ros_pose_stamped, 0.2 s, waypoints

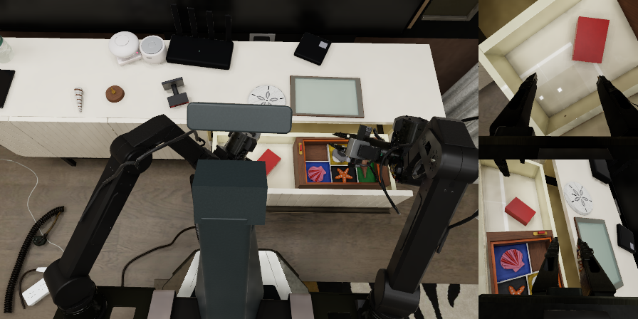R 368 -254 260, 46 78 -44, 84 -21 51, 24. L 346 -23 143, 44 -27 -86, -53 -84 -1, 71. Camera -5 -12 1069, 36 0 -93, 3 -100 1
right_pose: {position: {x: 0.3679, y: -0.2544, z: 0.2596}, orientation: {x: -0.579, y: -0.618, z: -0.519, w: 0.117}}
right_gripper: {position: 0.0239}
left_pose: {position: {x: 0.3462, y: -0.0228, z: 0.1426}, orientation: {x: 0.926, y: -0.269, z: 0.255, w: 0.070}}
left_gripper: {position: 0.0713}

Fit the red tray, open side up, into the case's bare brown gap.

right_pose: {position: {x: 0.3679, y: -0.2545, z: 0.2594}, orientation: {x: -0.580, y: -0.617, z: -0.519, w: 0.115}}
right_gripper: {position: 0.0227}
left_pose: {position: {x: 0.3582, y: -0.0622, z: 0.1220}, orientation: {x: 0.922, y: -0.281, z: 0.256, w: 0.078}}
left_gripper: {position: 0.0701}
